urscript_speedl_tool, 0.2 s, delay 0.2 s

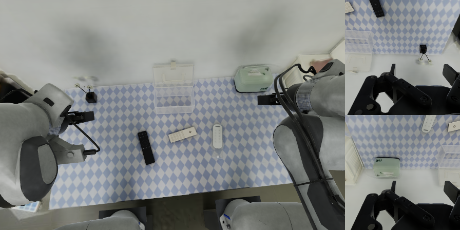R 321 548 307, -3 88 48, -100 1 -8, 88. L -300 556 247, -4 88 47, -99 0 -10, 88. Camera 950, 0 91 41, 100 0 0

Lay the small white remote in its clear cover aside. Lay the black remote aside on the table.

speedl(in_tool([0.058, 0.036, 0.117, 0.01, 0.21, 0.05]), a=5) # right
rq_move(0) # right
speedl(in_tool([0.054, -0.065, 0.095, -0.03, 0.21, -0.08]), a=5) # left
rq_move(27) # left
